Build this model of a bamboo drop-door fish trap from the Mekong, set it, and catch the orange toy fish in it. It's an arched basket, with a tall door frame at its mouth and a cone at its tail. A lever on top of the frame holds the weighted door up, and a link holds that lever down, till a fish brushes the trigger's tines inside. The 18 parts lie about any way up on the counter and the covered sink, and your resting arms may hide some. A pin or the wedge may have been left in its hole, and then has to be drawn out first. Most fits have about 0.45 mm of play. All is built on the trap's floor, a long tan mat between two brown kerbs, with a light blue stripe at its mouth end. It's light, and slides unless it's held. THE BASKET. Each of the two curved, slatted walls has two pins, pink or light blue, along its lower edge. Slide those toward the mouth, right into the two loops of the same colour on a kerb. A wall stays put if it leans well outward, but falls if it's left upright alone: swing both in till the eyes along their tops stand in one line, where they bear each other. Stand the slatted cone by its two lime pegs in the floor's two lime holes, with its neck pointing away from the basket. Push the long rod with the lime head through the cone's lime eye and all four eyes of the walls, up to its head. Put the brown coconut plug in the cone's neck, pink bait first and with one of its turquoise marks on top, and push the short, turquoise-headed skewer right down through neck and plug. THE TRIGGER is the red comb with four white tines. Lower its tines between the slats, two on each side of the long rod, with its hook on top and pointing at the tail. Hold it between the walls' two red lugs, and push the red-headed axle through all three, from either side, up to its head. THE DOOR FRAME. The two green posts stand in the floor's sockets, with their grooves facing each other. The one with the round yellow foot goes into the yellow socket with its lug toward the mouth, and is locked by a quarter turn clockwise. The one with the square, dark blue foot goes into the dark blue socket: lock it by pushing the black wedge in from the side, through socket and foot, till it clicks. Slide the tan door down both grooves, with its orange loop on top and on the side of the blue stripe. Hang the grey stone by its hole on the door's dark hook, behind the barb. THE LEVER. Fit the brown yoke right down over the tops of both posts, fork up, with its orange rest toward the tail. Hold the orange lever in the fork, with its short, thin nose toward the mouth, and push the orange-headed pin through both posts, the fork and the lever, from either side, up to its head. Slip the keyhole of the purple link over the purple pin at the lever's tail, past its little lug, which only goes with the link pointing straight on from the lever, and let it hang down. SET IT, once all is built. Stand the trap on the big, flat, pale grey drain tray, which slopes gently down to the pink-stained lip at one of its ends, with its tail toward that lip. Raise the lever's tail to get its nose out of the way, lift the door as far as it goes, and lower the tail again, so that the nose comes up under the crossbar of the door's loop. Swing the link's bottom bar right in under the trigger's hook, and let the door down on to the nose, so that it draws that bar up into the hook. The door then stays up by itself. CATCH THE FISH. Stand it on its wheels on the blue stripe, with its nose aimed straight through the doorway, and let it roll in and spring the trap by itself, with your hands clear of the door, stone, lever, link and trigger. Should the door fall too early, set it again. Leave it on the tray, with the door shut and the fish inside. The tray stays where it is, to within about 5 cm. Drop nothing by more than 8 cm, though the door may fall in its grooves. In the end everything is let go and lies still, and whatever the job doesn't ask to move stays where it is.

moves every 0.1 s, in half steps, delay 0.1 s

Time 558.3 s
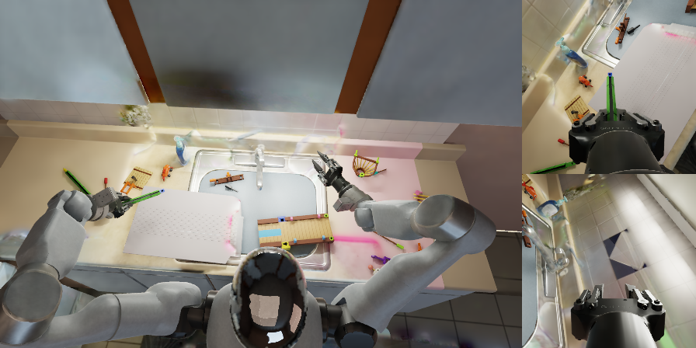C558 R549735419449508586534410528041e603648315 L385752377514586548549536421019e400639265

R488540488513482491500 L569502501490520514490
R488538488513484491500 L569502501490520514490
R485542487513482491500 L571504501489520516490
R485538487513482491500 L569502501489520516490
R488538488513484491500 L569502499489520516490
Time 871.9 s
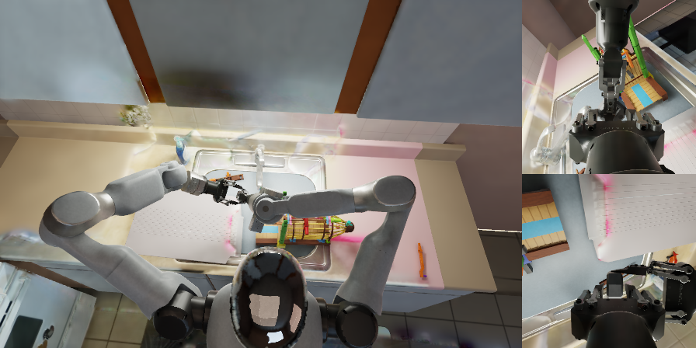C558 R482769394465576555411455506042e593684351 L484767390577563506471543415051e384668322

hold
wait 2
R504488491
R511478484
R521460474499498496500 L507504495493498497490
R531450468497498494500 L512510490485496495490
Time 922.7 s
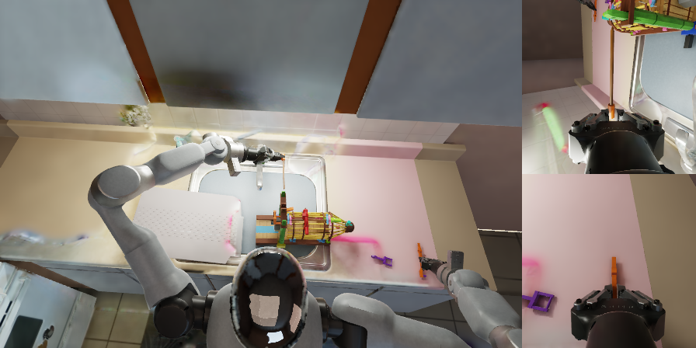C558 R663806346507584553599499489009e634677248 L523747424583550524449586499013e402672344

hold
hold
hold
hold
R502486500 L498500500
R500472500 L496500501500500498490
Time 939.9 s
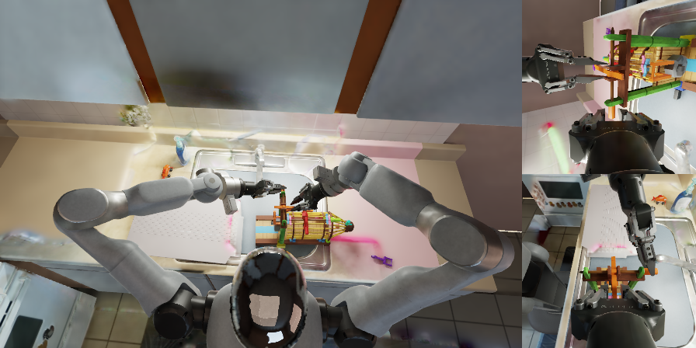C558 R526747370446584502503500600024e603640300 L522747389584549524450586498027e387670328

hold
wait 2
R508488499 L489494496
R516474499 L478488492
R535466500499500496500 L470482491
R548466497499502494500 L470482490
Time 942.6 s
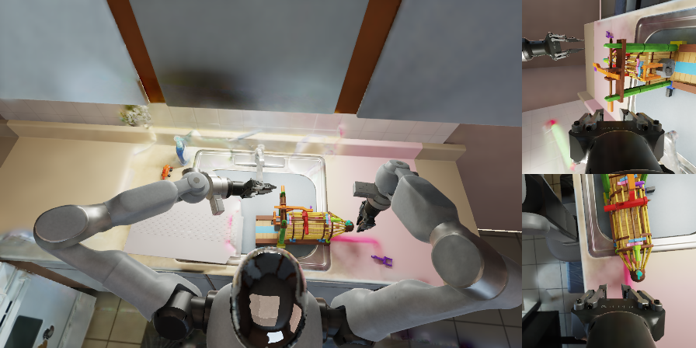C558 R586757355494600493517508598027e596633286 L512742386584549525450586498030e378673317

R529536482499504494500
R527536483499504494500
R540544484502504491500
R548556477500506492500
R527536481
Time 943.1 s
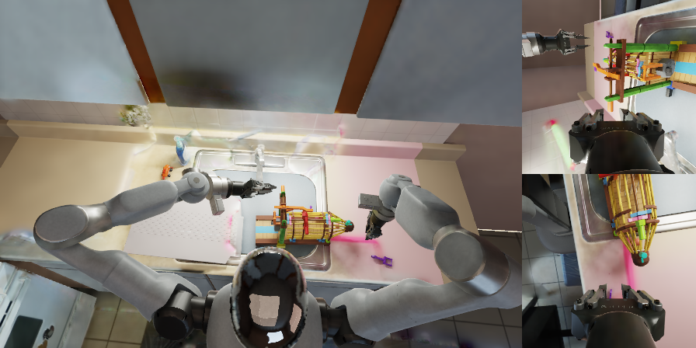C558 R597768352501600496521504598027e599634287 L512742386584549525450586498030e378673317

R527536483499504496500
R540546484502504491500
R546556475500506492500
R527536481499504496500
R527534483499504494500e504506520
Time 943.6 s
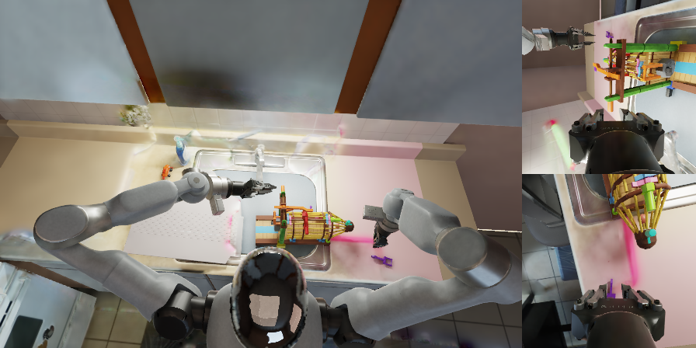C558 R606778348507600497525501597027e602637290 L512742386584549525450586498030e378673317

R534538485500504492500e504508524
R533540480499504494500
R526532485499504496500
R514520489
R511516492
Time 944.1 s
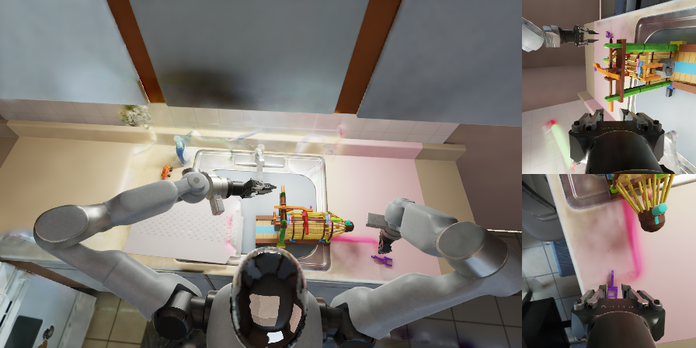C558 R613786345511599498529499596027e604639294 L512742386584549525450586498030e378673317

R513516493500500498500
R513516493499502496500
R511514494
R507514493
R509512494500502498500
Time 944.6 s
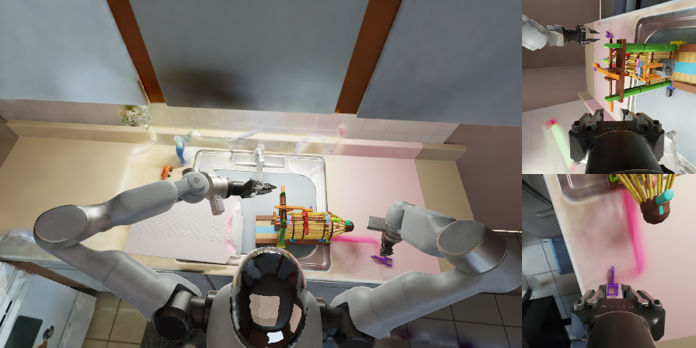C558 R616789344514599498530498595027e605640295 L512742386584549525450586498030e378673317

R509512494
R507512495
R503508495
R502504498
hold
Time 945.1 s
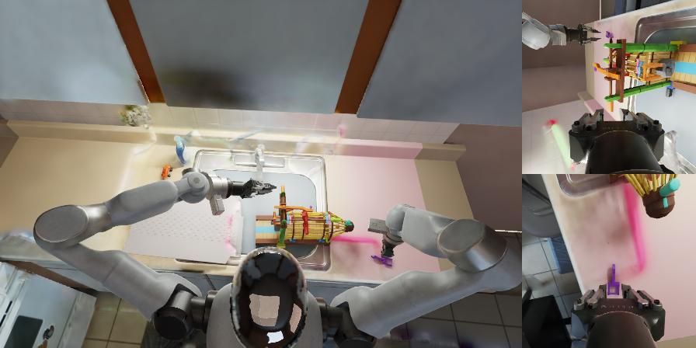C558 R618791343514599498531498595027e607641297 L512742386584549525450586498030e378673317

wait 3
R504520499
R506540499
R505550495
R506544497
R506534497
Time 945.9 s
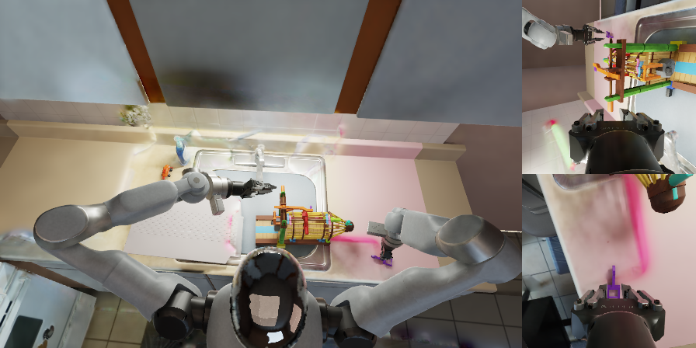C558 R619799343514599498530498595027e610645301 L512742386584549525450586498030e378673317

R504522499
R502518500
R502518500
R502516500
R502514500
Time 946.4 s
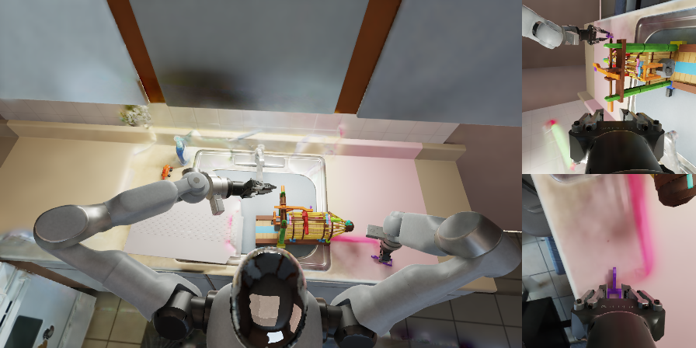C558 R620804343514599498530498595027e613649304 L512742386584549525450586498030e378673317

R502508502
R502508500
R502510500
R502512500
R500508500
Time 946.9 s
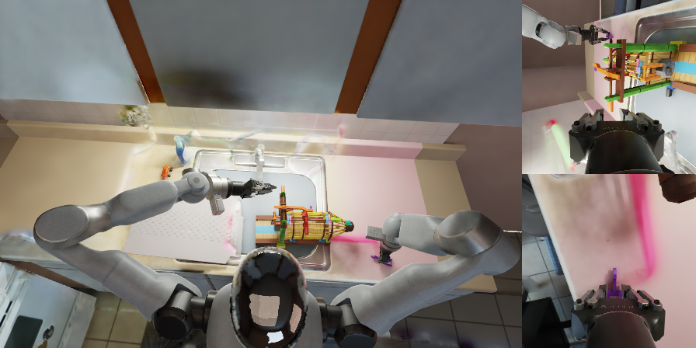C558 R621807343514599498530498595027e614651306 L512742386584549525450586498030e378673317

hold
R500500500502500498473
R500500500502500500473
R500500502500500500483
hold
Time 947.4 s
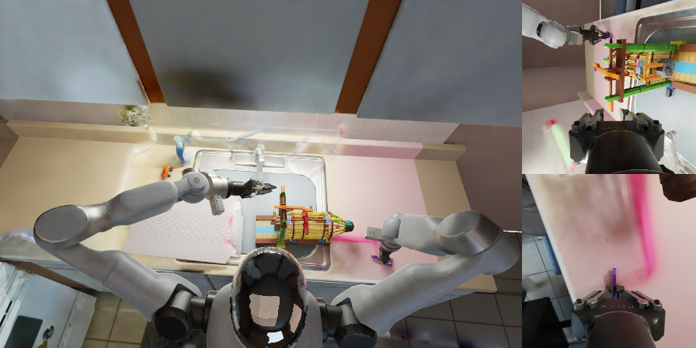C558 R621807343515599498530497595005e614651306 L512742386584549525450586498030e378673317

hold
hold
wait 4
R498486500 L505490493509504502500
R498472500 L507482484518508507500
R499450504 L512472475526510507500
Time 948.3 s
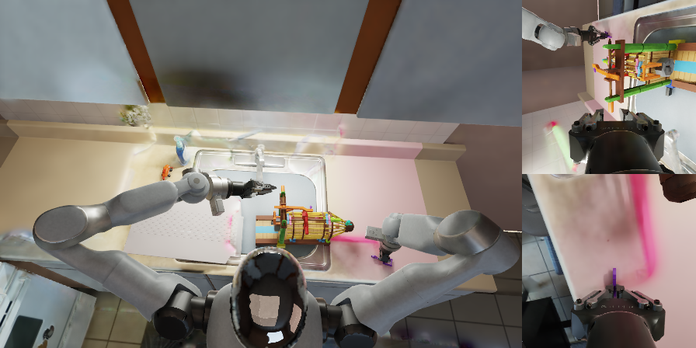C558 R620806343515599497531498595005e613650305 L512741385583549525448586503030e378672316

R495436505 L513468471530512509500
R484430513500496502496 L512468469530512509500
R475430519498494502496 L513468471530512509500
R479444518 L510476478522510508500
R470450526498496502496 L512478477520510506500e504482487
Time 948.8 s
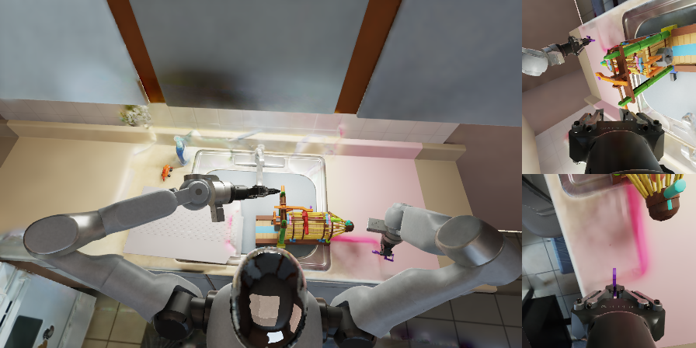C558 R616792344513599496529500596005e607642299 L515733379582549529443577529030e377671311

R458452526497494507496 L514478477522510508500
R458448534499492504496 L516480475522510508500
R457450533497492505496 L521486474520512508500
R453450533497492505496 L529492472518514511500
R454450535497492505496 L535494471516516511500
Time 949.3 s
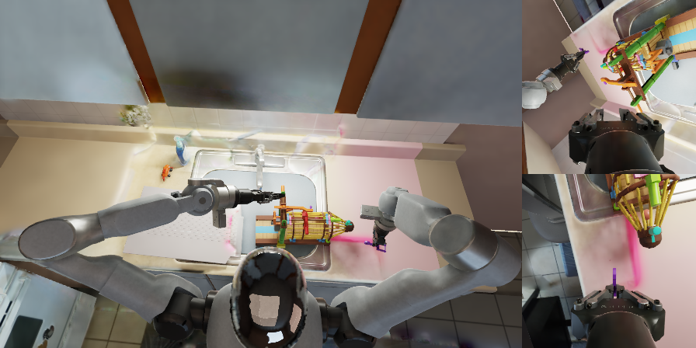C558 R605780349508599492524506597005e601638297 L519729373581550531442566548030e379666310

R474468525 L523494481509510506500
R474468525498496502496 L529500480509510506500
R460460524497494505496 L542506474512516512500
R449452534497492505496 L553510466513520514500
R447454534499492504496 L555510467511518514500
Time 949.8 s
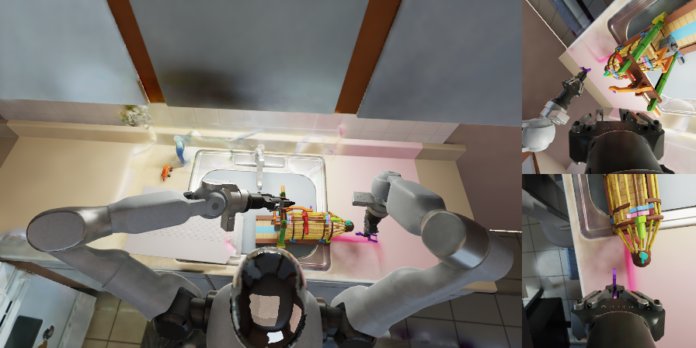C558 R595771355504599489519511598005e596635298 L527729367580554526443554562030e387658313

R448458536500492502496 L555510469511518514500e572444523
R447462532500492500496 L555508469513520514500e575446518
R445466533502492498496 L556506471513520514500
R441470534504492497496 L558506471513518514500
R441472534506492497496 L555508469511518514500
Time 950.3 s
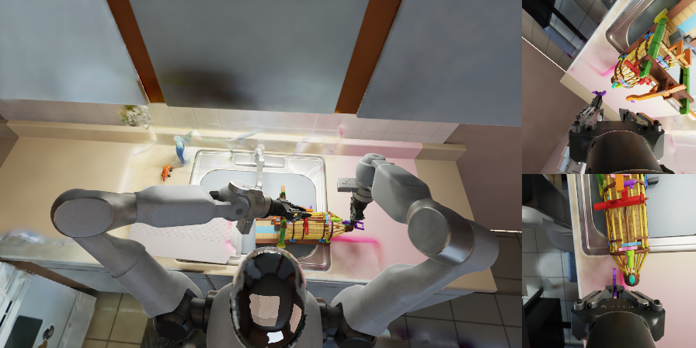C558 R580762362503599488512511599005e589633301 L541732358576562519448540576030e405645319

R441474534507492495496 L555510469511520514500
R439476532507492493496e486498511 L556508471513520514500
R437478532509492492496e490502514 L557508469512518512500
R437480530507492495496 L555508469510518512500
R446482529507494495496 L548508475509516513500e566482504
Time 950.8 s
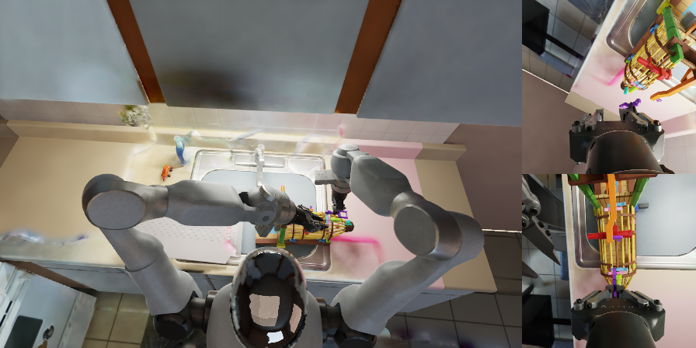C558 R565756370509599494506505600005e583632304 L555735350570570513458525587030e422638322

R458484524505496495496e488502512 L543502482508514509500
R467486520506496497496e500504510 L535500483507510507500
R478492512 L520500490505506503500
R484492511504498499496 L517500493503506504500e508510521
R484492511 L517502493503506504500e507514527
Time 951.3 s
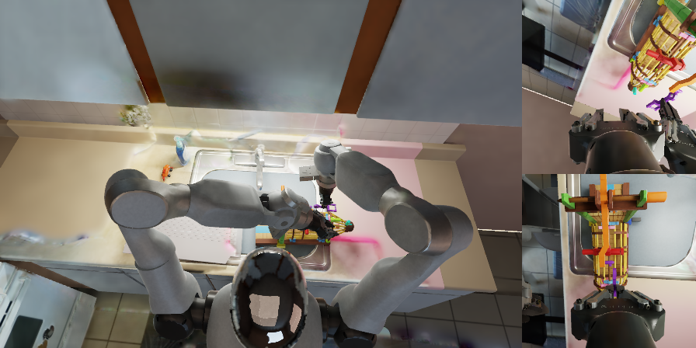C558 R556753374511599498503502600006e580632306 L562737345566575511465517592030e434635323

R484492511504498497496 L519500490502504502500
R487494509 L515500491503504504500
R487494509e505504507 L513502493
R489494508502498498496e508506509 L513498495502504502500e503516526
R487494509 L513500493502504502500e500520533
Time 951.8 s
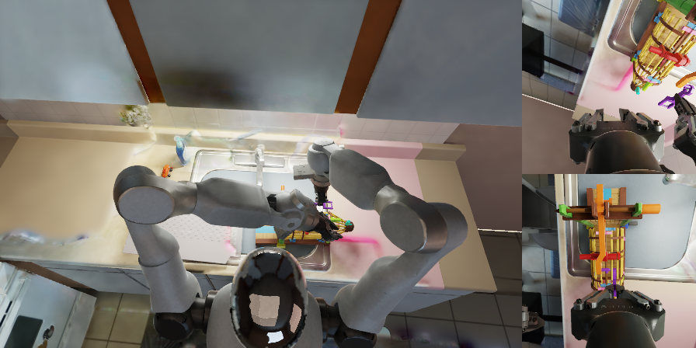C558 R553752376513599500502500600006e578632308 L565738344564576510468514594030e436636326

R489494508 L513500493500504502500
R495496505 L509498496
L506498499
hold
hold
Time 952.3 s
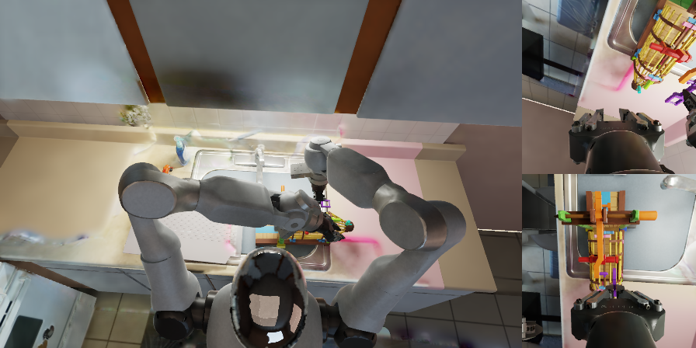C558 R551752377513599500501500600006e578632309 L567737343563577510470513594030e437638329

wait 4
R500498500502498498495
R500496500
R501496494
R502498489
R500500490
R500500490
R500500488
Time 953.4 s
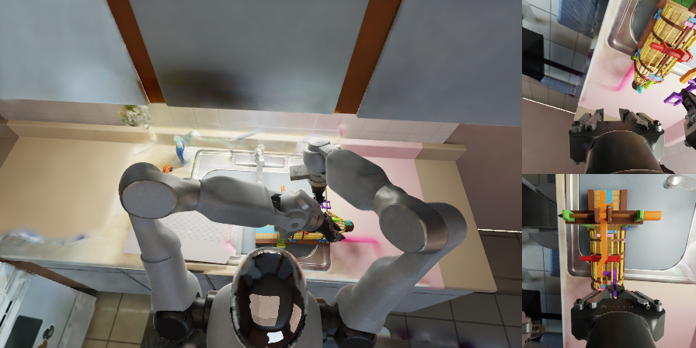C558 R551751375514599501500499600006e578632307 L567737343563577510470513594030e437639330

R500500492
R500500492
R500500488
R498498490
R498498490
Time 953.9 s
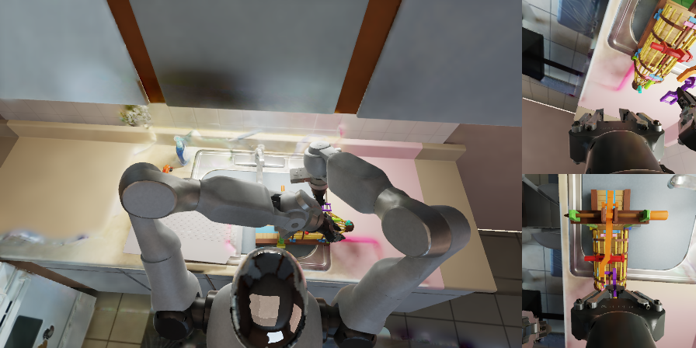C558 R551751373514599501500499600006e578631305 L567737343563577510470513594030e437639330

R500500490
R500500488
R500500488
R500500488
R500500488
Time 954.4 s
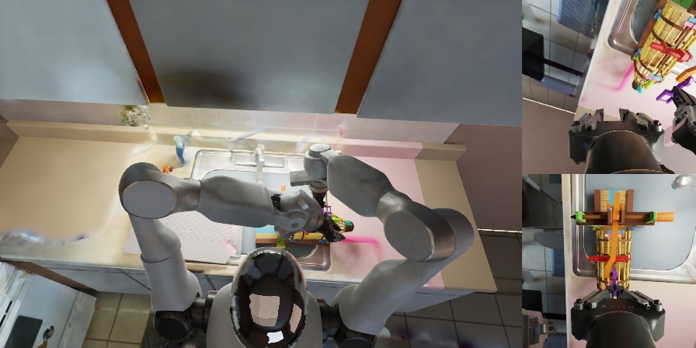C558 R551751370514599501500499600006e579631304 L567737343563577510470513594030e437639330

R499500486
R500500492
hold
hold
hold
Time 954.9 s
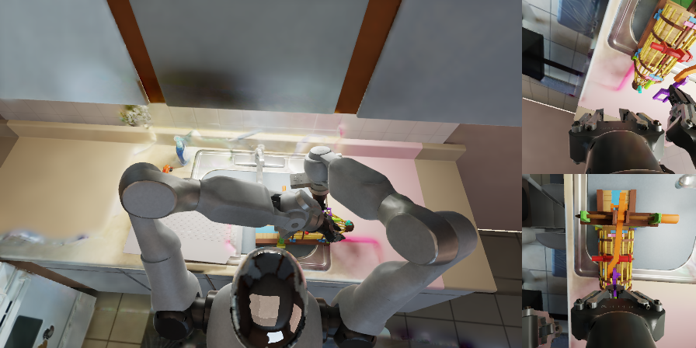C558 R551751368514599501500499600006e581631302 L567737343563577510470513594030e437639330

R500502498500502508495
R498502498501504516495
R498504498501506526496
R497506496500508531495
R497508496500510535495e557516477
R495508497501508536495e556520475
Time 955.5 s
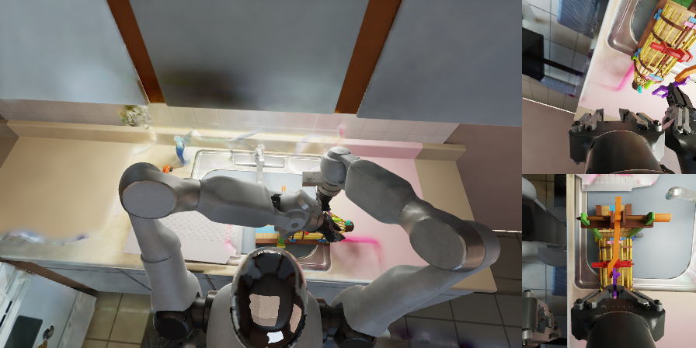C558 R550752368495600501505499600006e593634299 L567737343563577510470513594030e437639330

R500508498500506535495
R498508498501504536495
R496508499501502538496
R496508499501502538495
R496508499501502536495
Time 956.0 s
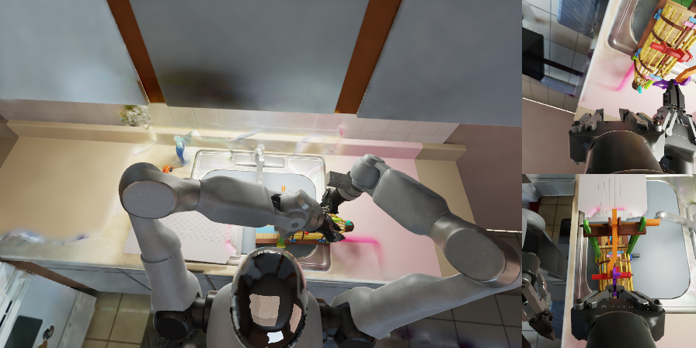C558 R548753368463593503508500600006e610643294 L567737343563577510470513594030e437639330

R494508499503502536496
R494508499503502538495
R494508499501502538495
R494508499501502536495
R494508499501500536495
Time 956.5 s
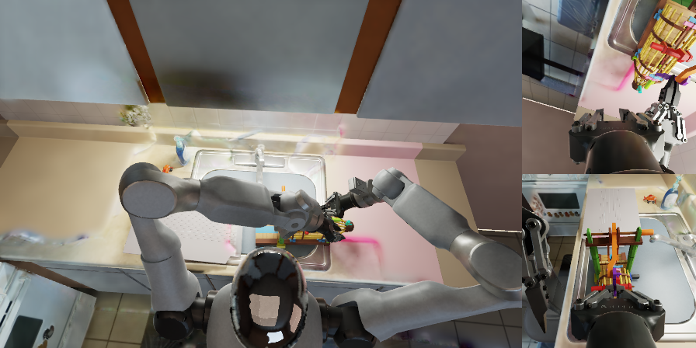C558 R546753368435575506509500600006e626658290 L567737343563577510470513594030e437639330

R494506499501500538495
R496506501501502538495
R496506501501502536495e529554503
R496506501500500533496e522548508
R498506498499500527495
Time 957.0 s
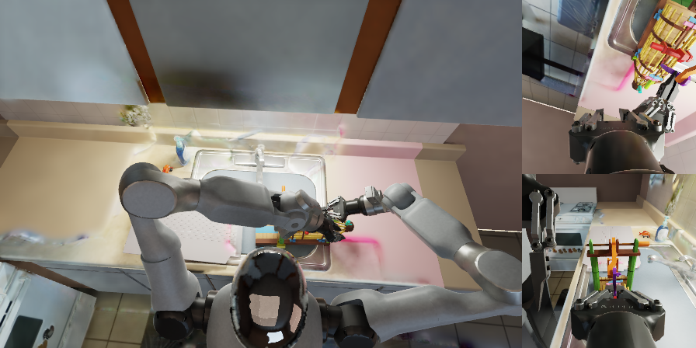C558 R544753368414550507509500600006e636673289 L567737343563577510470513594030e437639330

R496504501501502524495
R498504500500502512495
R502504500
hold
hold
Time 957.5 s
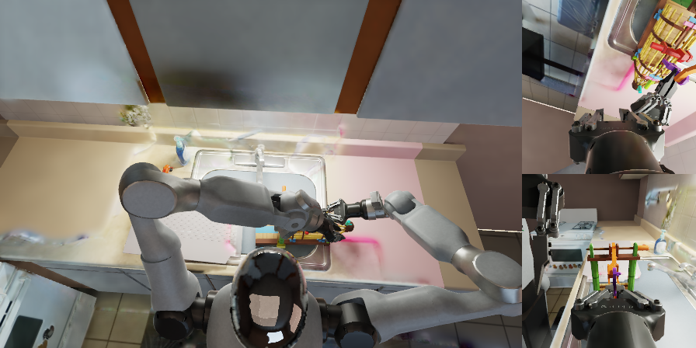C558 R544754368408539508509502600006e639680290 L567737343563577510470513594030e437639330

R500500500500500500520
R500500500500500500520
R500502500500500500516
hold
hold
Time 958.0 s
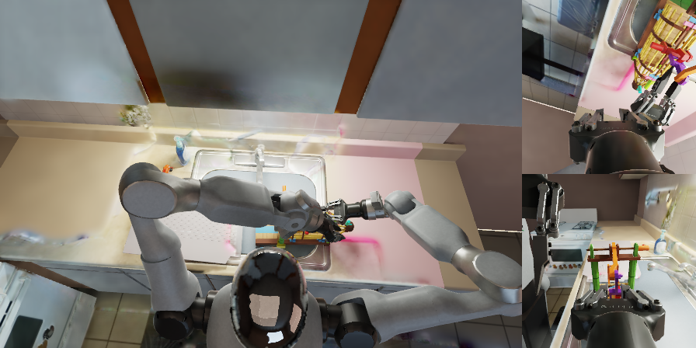C558 R544754368408539508509501600024e639680290 L567737343563577510470513594030e436639330

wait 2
R514494499 L484514483495498497500
R528488499 L471530463489496494500
R541488502502500498500 L454544452485496495500
R545492504501500494500 L450546450483496495500e452530525
R544494504501500494500 L453538458485498495500e454532525
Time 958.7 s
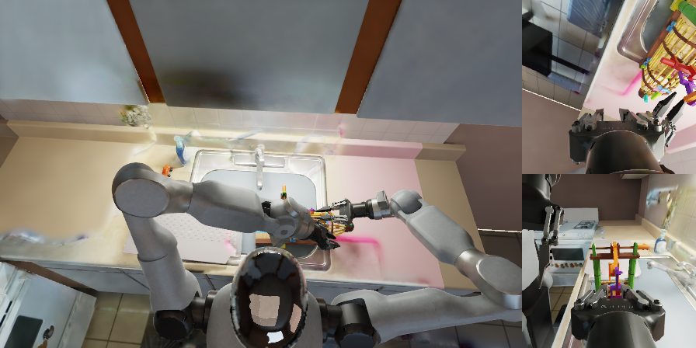C558 R549752367409540507508502600024e640681287 L562742336566575506468521592030e431641331

R547500503500500488500 L447534467487500496500
R556508504501498484500 L436530475492500500500
R550508507501498484500 L439526481492500500500
R551514509501498482500 L438518494496502501500
R552522506500498478500 L430514507499504504500
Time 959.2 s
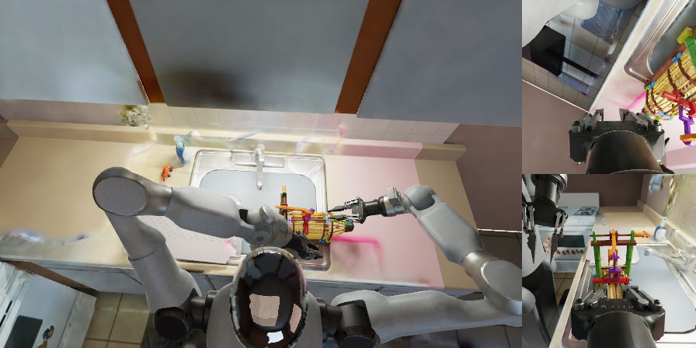C558 R561754368414550505507501600024e639678285 L548749330568573499469530590030e417647333

R554524508499498476500e480458512 L427510512499504506500e434512464
R552524506499498474540e477456517 L430510515501504506500e438512463
R554526506499496472540 L428512520503506506500
R552524506499498476530 L430514519501506506500
R554528508499498476511 L437526520500508508500
